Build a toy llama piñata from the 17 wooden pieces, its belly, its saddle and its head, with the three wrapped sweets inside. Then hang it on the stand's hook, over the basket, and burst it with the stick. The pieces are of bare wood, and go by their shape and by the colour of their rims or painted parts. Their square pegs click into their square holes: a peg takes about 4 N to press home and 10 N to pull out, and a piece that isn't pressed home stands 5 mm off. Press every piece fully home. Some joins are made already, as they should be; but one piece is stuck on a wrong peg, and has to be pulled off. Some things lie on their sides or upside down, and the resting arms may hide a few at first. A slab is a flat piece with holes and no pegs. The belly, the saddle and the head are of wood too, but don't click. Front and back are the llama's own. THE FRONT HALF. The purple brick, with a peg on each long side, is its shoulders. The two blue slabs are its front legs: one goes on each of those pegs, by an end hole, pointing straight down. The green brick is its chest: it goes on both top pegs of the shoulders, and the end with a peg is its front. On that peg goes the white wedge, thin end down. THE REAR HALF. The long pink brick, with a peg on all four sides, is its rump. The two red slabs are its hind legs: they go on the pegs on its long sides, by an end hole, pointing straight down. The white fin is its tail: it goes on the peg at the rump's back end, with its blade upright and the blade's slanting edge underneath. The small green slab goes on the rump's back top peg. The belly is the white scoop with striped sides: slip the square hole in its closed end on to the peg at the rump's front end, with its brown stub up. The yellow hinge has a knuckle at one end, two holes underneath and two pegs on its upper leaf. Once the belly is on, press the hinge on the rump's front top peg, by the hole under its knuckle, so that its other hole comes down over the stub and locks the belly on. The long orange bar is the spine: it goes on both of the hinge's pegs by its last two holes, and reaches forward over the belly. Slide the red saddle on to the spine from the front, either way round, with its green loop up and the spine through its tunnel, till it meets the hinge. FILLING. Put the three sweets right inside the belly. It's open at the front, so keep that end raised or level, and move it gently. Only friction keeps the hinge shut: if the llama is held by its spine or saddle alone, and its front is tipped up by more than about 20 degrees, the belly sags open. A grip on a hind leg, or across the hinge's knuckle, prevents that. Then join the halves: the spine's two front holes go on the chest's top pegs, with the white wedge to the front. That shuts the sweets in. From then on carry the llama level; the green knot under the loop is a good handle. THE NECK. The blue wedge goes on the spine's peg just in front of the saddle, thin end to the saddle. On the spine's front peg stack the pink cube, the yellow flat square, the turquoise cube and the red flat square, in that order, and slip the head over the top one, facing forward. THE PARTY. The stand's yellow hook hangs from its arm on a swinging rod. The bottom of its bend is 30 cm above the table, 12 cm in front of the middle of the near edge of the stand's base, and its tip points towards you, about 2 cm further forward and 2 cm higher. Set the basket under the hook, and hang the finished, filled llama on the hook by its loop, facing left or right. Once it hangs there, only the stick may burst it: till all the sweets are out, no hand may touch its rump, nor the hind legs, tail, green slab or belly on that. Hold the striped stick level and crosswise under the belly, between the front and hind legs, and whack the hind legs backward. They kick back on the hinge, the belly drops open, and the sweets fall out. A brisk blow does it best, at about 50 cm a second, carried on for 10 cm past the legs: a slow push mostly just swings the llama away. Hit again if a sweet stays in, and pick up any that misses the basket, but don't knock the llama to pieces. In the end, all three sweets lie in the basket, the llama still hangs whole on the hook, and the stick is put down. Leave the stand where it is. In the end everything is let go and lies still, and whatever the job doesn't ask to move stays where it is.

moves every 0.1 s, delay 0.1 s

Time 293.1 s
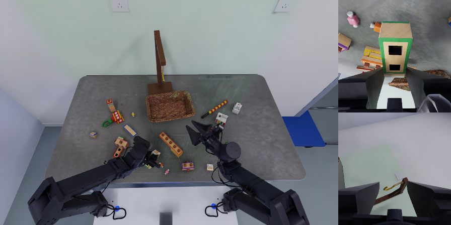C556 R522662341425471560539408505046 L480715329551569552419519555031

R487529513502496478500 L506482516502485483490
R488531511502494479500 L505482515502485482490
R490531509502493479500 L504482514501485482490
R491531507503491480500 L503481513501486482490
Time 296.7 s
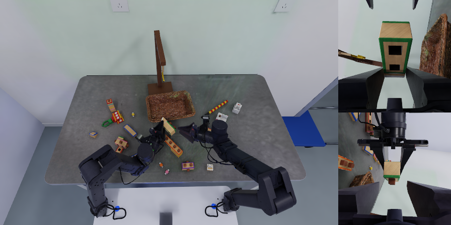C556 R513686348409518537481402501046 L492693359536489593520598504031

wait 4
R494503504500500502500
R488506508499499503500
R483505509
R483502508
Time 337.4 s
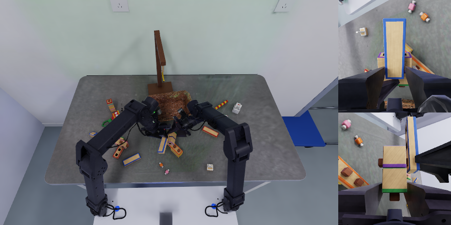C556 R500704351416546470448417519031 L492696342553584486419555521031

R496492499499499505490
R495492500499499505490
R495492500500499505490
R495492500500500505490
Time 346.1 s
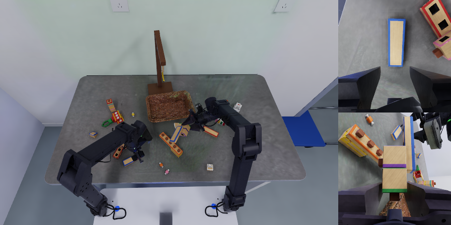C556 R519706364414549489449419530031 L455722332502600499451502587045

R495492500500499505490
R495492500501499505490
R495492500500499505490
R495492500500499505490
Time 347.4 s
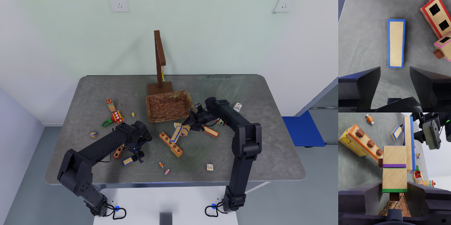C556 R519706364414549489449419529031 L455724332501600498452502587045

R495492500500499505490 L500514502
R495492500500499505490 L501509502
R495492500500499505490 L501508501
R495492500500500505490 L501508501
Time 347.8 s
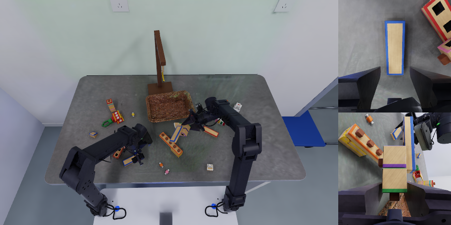C556 R519706364414549489450419529031 L455729332500600499453501588045

R495492500500500505490 L501508501
R495493500500500505490 L501507501
R495492500500499505490 L500505500
R495492500500499505490 L500505500
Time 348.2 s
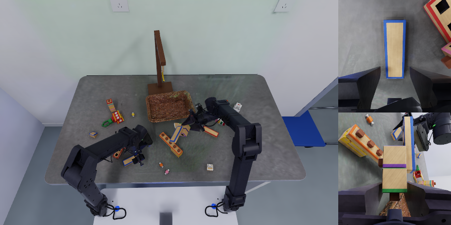C556 R519706364414549489450419529031 L455732332500600499453501588045

R495492500501499505490 L500505501
R495492500500499505490 L500503501500500500460
R495492500500499505490 L500501500500500500460
R495492500500500505490 L501500500500500500469
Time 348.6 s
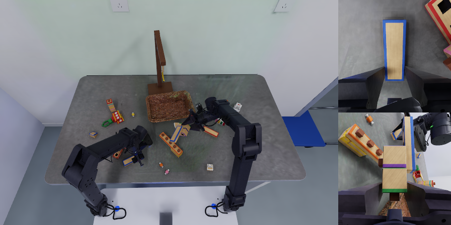C556 R519706365414549489449419529031 L455733332500600499453501588031

R495493500500500505490 L501500500500500500470
R495493500500500505490 L500500500500500500470
R495492500501499505490
R495492500500499505490
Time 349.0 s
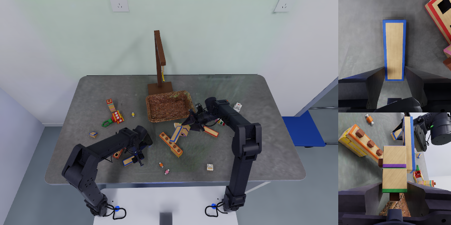C556 R519706364414549489449419529031 L455733332500600499453501588031

R495491500500499505490
R495492500501500505490
R495493500500500505490
R495492500500499505490
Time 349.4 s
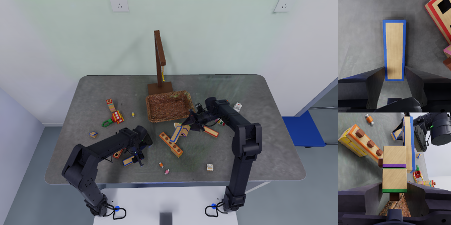C556 R519706364414549489449419529031 L455733332500600499453501588031

R495491500500499505490
R495492500500499505490
R495493499500499505490
R495492500500500505490
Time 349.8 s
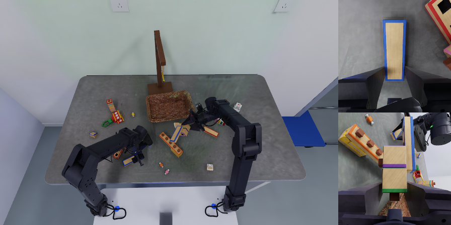C556 R519706364414549489449419529031 L455733332500600499453501588031

R495492500501500505490
R495492500500500505490
R495492500500499505490
R495492500500499505490
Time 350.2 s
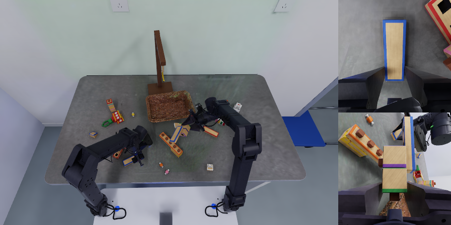C556 R519706364414549489450419529031 L455733332500600499453501588031

R495492500501499505490
R495492500500499505490
R495492500500499505490
R493484498499499505490
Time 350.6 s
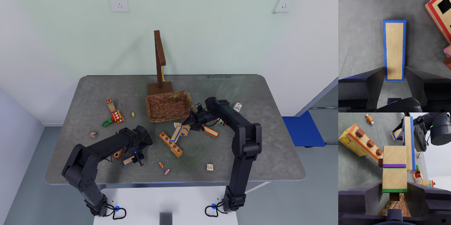C556 R519706365414549489449419529031 L455733332500600499453501588031

R491476497498499506490
R486467492495499507490
R482462487493499508490
R476466481489498510490
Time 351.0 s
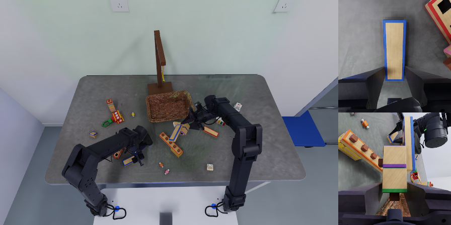C556 R517700363414549486450419531031 L455733332500600499453501588031

R474473478486498511490
R482482485468508505490
R490487494452518498490
R496490499443524494490
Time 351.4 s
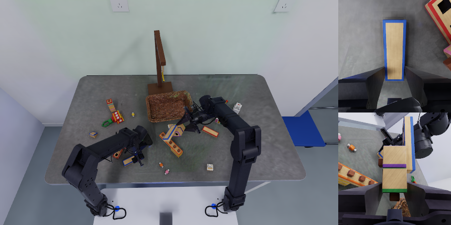C556 R511695357412543479453430554031 L455733332500600499453501588031

R496490500441526493490
R496490500440526492490 L501486500
R496490500440526492490 L501473500501501501490
R496490499440526492490 L503464496504507504490
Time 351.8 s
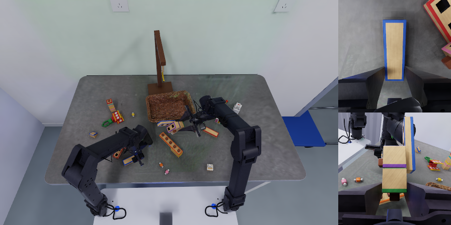C556 R512696356412543478473492596031 L455730333500600500453500588031

R496491499440526492490 L504463492507513507490
R492491495457516497490 L505467490508516508490
R488491490475506503490 L505471492509516508490
R482494484483500507490 L504473493510516509490
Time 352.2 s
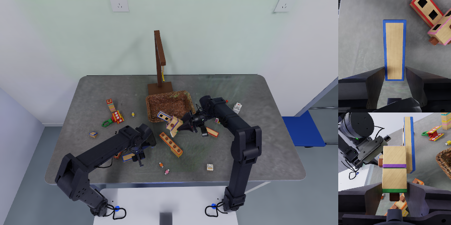C556 R512696354412542477501549587031 L458717330494599510469489594031

R479497481483499508490 L504472493510516508490
R482504478485499507490 L505471495511516508490
R486509476487500507490 L506471497511516508490
R492503485492500506490 L509472500511516508490
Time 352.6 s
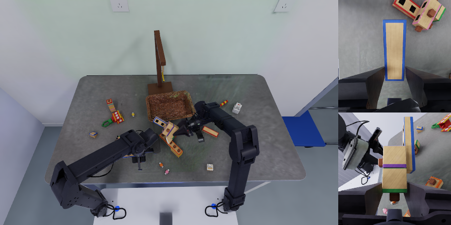C556 R506700346412536470500564577031 L462707328488596525492474596031

R494493495496500506490 L511473502512516507490
R496488499497500506490 L515473505513516507490
R496489499497501506490 L518473507513516507490
R496489499497500506490 L523475510513515507490
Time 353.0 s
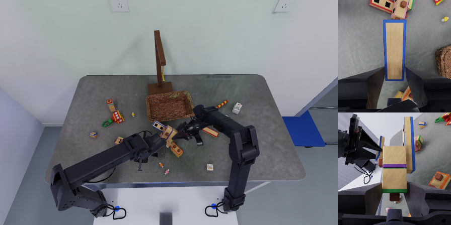C556 R505702344412535469499566575031 L468697329487590542516460590031

R496489499497500506490 L526476511513515508490
R496489498497500506490 L516485507509509505490
R497490498497500505490 L518486508509508504490
R497490498497500505490 L526484510510510505490
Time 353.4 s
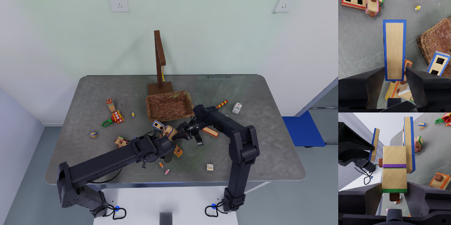C556 R505701344411534469499566575031 L477690331488583555534451580031

R497490498497500505490 L525485509509509504490
R497491498497500505490 L524486507509508504490
R497490499497500505490 L524486506510507504490
R497490499497500505490 L524486505509507503490
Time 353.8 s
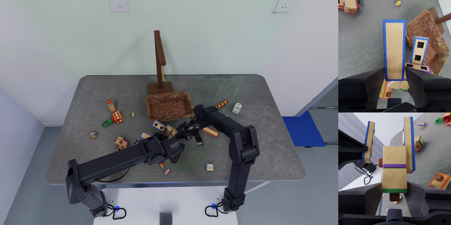C556 R505701344411534469499566575031 L487686334491576565546446570031

R496491499497500505490 L517489504507505502490
R496491498497500505490 L512494508506503502490
R497491498498500505490 L510498509505503502490
R497491499498500505490 L509499510504502501490
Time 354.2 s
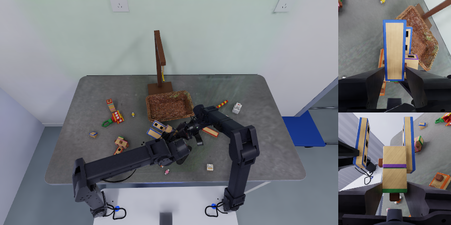C556 R505701344411534469499566575031 L494683335493570571554443562031

R497491498497500505490 L508499509504502500490
R497491498497500505490 L506499508503501500490
R496491498497500505490 L506499507503501501490
R497491499497500505490 L505500507503501501490
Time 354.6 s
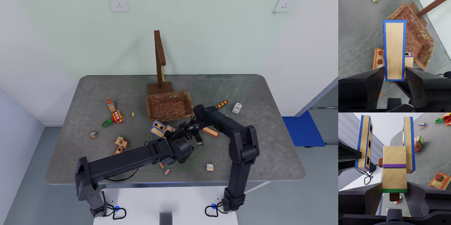C556 R505701344411534469499566575031 L496684338494568573556442559031

R497491499497500505490 L506499507504501500490
R496491498497500505490 L504498506
R497491498498500505490 L502499503
R497491499498500505490 L500499502
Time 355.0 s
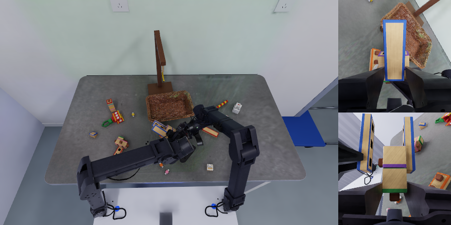C556 R505701344411534468499566575031 L498684339495566575558441556031

R497491498497500505490 L499499502
R497491498497500505490 L499499502
R497491498497500505490 L499499502
R497491498497500505490 L500498501
R497491498497500505490 L500498501
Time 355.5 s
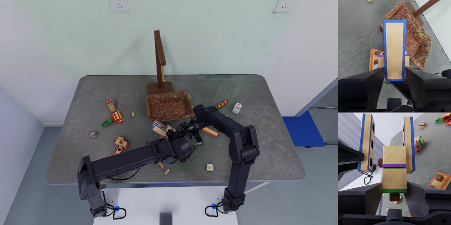C556 R505701344411534468499567575031 L498684340495566575558441556031

R497493499498500504490
R498495500
R499497500
R499498500
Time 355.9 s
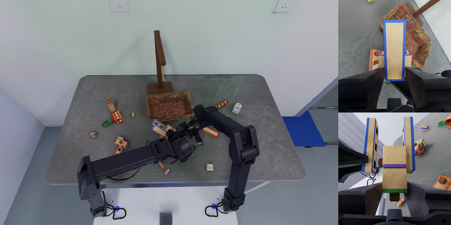C556 R505700343410531468497568574031 L498684340495566575558441556031

R499498500
R499498500
R499498500
R499498500
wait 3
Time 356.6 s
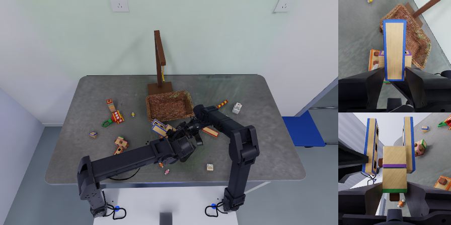C556 R505699343410530468496568574031 L498684340495565576558440556031

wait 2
L499500501
L498500503500499501490
L498500503
L498501502
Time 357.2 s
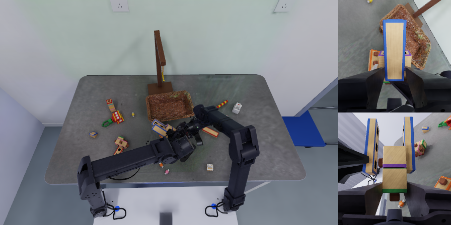C556 R505699343410530468496568573031 L498684340494565576557440556031

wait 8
L499500500
L499500501
hold
hold
hold
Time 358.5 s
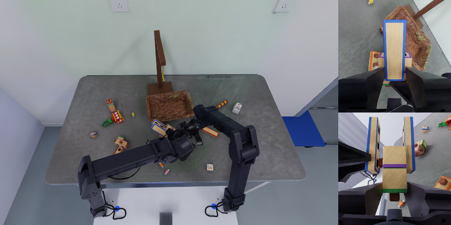C556 R505699343410529468496568573031 L497684341493565575557441556031

L500501501
L500502502
L500502502
L501501502
L501501502
L501502503
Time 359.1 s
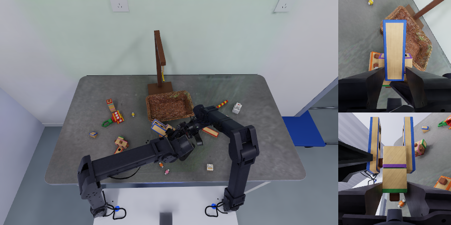C556 R505699343410530468496568573031 L497685342493565576558441556031

L500502503
L500502502
hold
hold
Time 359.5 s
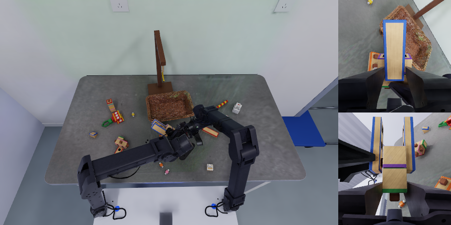C556 R504699343410529468496568573031 L497685342494565576557440556031

hold
R499498498500500501490 L499503502
R497496496500499502490 L497506505499500501490
R496493495499499503490 L496507507
R495490493499498504490 L495507509499498501490
R495490493498498505490 L495506507
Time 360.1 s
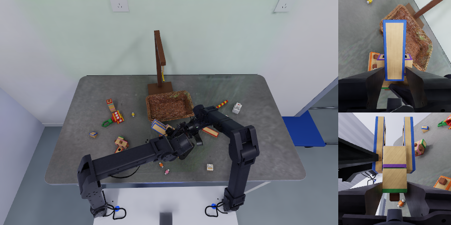C556 R505700343410530468497568573031 L497686343494566575558441556031

R495489493498498505490 L495505506
R495489492498498505490 L495505507
R495489492498498505490 L495505507
R495489492498498505490 L495505507
R496491494498499504490 L496503505
R497493496498499503490 L498502503500500502490
R499496498500500502490 L499500501501500501490
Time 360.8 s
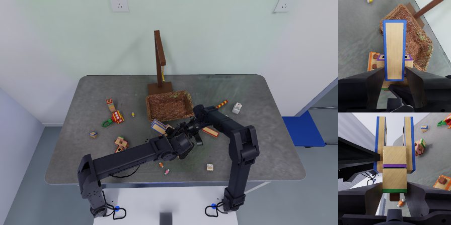C556 R505700343410530468497568573031 L497687344494566575557441557031

R500498500 L500499499
R500499501500500501490 L500499499
hold
hold
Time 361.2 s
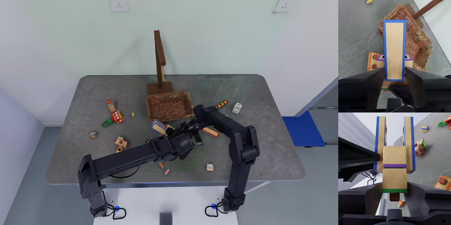C556 R505699343410530468497568574031 L497686343494565576558440556031

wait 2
L500501500499501500516
L500501500499501500516
L500501500500501500513
R502503501 L501500498
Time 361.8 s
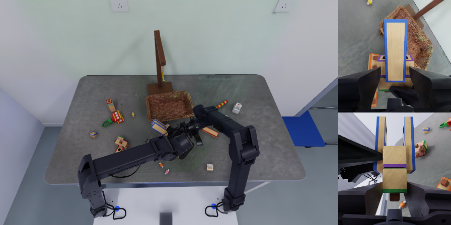C556 R504699343410528468495568573031 L497687344493565576558441556045

R502503501 L502499499
R501503501 L502498499
R501503501 L502498499
R501502501 L498489493500499498500
R501502501 L494479487500497497500
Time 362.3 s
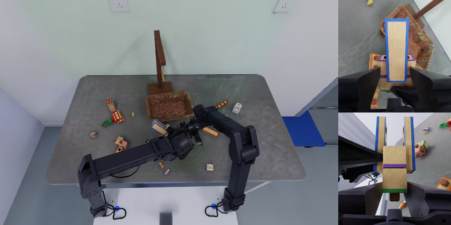C556 R504699343410528468495568573031 L497687344493565575559442556045

R501503501 L482474495501494496500
R501503500 L472476505502491495500
R501503500 L467479512502489496500
R501503501 L468480511502489495500
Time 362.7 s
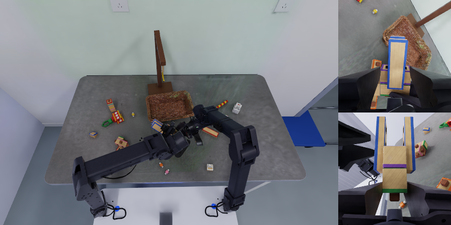C556 R504699343410528468495568573031 L489679343489565575552440560045

R501503501 L467481510502490495500
R501502501 L466480510502490495500
R501502501 L478487506502493496500
R499502502502500499490 L478488503502493496500
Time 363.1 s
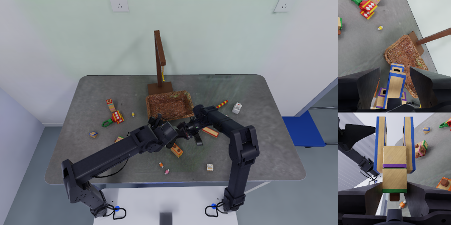C556 R504699343410528468495568573031 L477673347481564575541436565045

R496502503505499498490 L473486504502492496500
R495502504507498498490 L465483505502490495500
R497503503505499497490 L477488503502493496500
R496504504506499497490 L477488500502493496500
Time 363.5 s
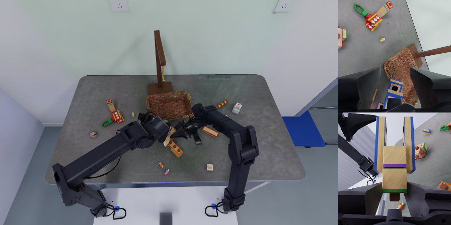C556 R503698344410530468494565576031 L466668349476563574532434567045

R493504506509498497490 L472486500502492496500
R490502507510498497490 L464483500503489495500
R494504505508499497490 L477488500503493496500
R494503506508499497490 L477489498503493497500
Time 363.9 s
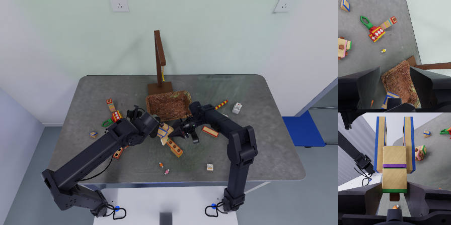C556 R500697345411533468492558581031 L455664350470562572523431569045

R491502507510498496490 L470488496503491496500
R489500509512498497490 L463485495503489496500
R493503506509499497490 L476489496502493497500
R493503507510499497490 L476492495502493497500
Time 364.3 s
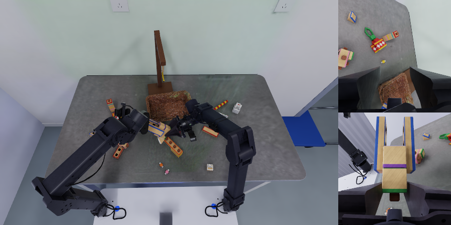C556 R496696346413538469490549586031 L444660349464562570513429569045

R490503509512499497490 L470491492503490497500
R487501510513498498490 L464490490503488497500
R492503509510499498490 L476493493502492498500
R492503509510500498490 L476497491501492498500
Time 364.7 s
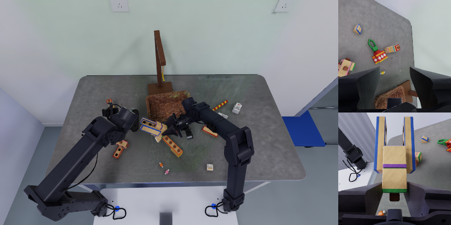C556 R492696348414542471488540591031 L433657346457561566503427569045

R489504510512500498490 L470499488501490498500
R486503512514499498490 L464499485500488499500
R490503510510500498490 L477498490501492499500
R497503508523492502490 L481509491497492501500
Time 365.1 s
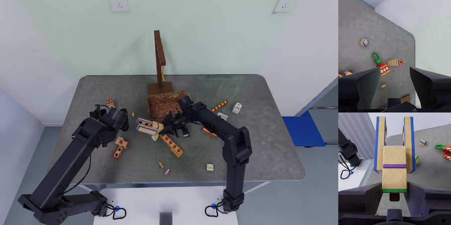C556 R488696350415545474486530595031 L422657342448561560494428569045

R500504506538483507490 L478519490493490503500
R501504506537484507490 L479518491493491503500
R501504505540482508490 L483522492491493504500
R501504505545479510490 L484528492489493505500
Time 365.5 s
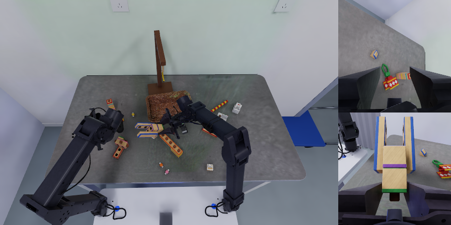C556 R487696351415546475468493594031 L414663340440564548489434574046

R501503505538483508490 L488524493491495504500
R501503506542481509490 L495509496497498501500
R501503506550476511490
R501503506558472513490
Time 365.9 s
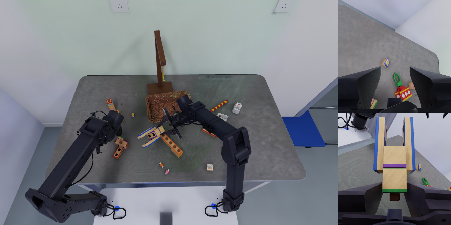C556 R486695352415546475451446568031 L411671338434565538488442581046

R501503505559471514490
R501502506560471514490
R501502506560471514490
R501502506560471514490
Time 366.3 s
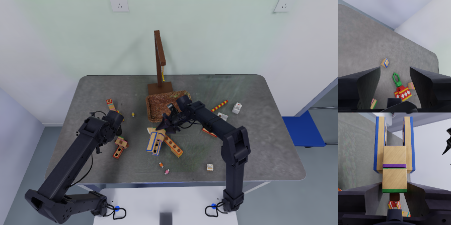C556 R486694352415545475454411498031 L411670338435565538488441580046

R500502506560471514490
R500502506561471514490
R500503506561471514490
R496502507544481509490
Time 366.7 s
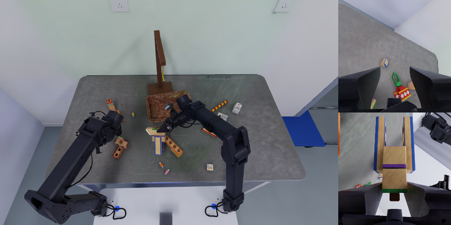C556 R485693351414545475486432428031 L411670338435565538488441580046

R491502507527491504490
R484503510520497501490
R479503513519499500490
R475505517521500501490
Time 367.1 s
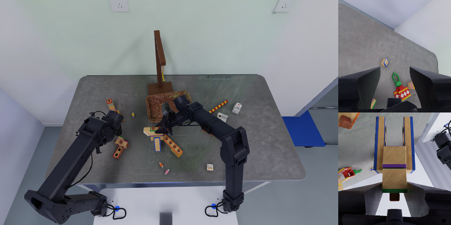C556 R481693351415547477501458409031 L411670338435565538488441580046

R473507519522500501490
R473507519522501501490
R476505517520501502490
R481502516516501502490
